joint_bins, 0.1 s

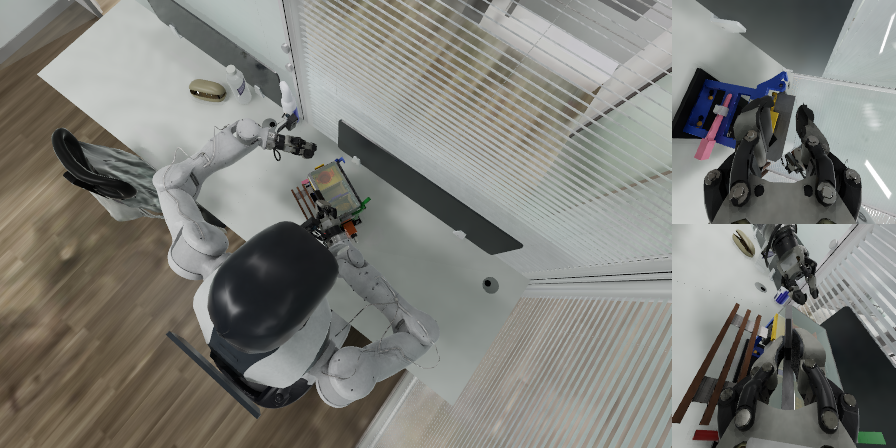R joints -28 -60 -9 -106 -74 21 4, 354 151 229, 43 90 -7, 74 -31 60, 7. L joints 56 -30 -51 -72 -55 -7 -52, 504 309 212, 54 -78 -31, 19 -24 95, 24. Camera 139 -96 1312, 17 13 -98, 63 -77 1

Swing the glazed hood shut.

128 129 128 128 128 128 128 0 128 128 128 128 128 128 128 50
